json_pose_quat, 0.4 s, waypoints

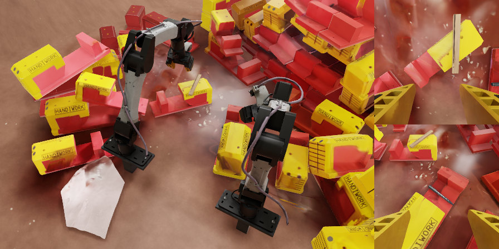R 343 -118 248, 46 60 -66, 79 -61 -1, 80. L 448 280 241, 23 6 -97, 21 -98 -1, 59. Camera -548 -336 1110, 59 34 -73, 51 -86 0
{"right": {"position": [0.343, -0.118, 0.248], "rotation": [0.186, -0.818, -0.399, -0.369], "gripper": 0.080}, "left": {"position": [0.448, 0.280, 0.241], "rotation": [0.017, -0.987, -0.104, -0.120], "gripper": 0.059}}

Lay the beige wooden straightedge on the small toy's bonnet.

{"right": {"rotation": [0.187, -0.818, -0.400, -0.370]}, "left": {"position": [0.446, 0.281, 0.247], "rotation": [0.016, -0.986, -0.108, -0.126], "gripper": 0.060}}
